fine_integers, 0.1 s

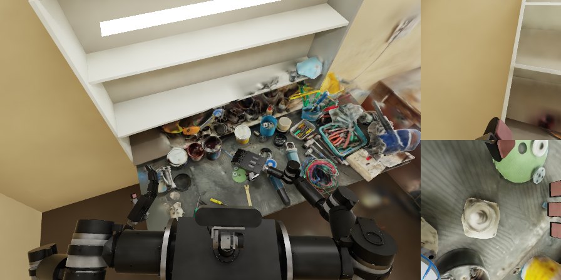R 588 -151 36, -27 72 -64, 96 19 -19, 92, tips -32 88 164, 11 186 208, 6 211 183, 8 230 153. L 360 488 231, 80 2 -60, -60 2 -80, 122, tips -34 -91 164, 70 -223 214, 64 -250 188, 61 -267 155. Camera -111 25 1467, 55 4 -84, 3 -100 -2
58775,-15147,3605,-15533,-17241,-4974,9227,-3201,8801,16424,1096,18593,20761,566,21123,18346,760,23044,15338,36002,48850,23081,-16536,16647,-8016,12200,-3427,-9103,16390,7032,-22333,21433,6444,-24961,18834,6087,-26672,15495

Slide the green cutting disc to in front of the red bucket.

58770,-15129,3404,-15522,-17181,-4964,9220,-3234,8795,16413,1115,18600,20766,549,21110,18336,765,23042,15336,36003,48850,23081,-16536,16647,-8016,12200,-3428,-9103,16390,7028,-22332,21433,6381,-24945,18829,6068,-26666,15494
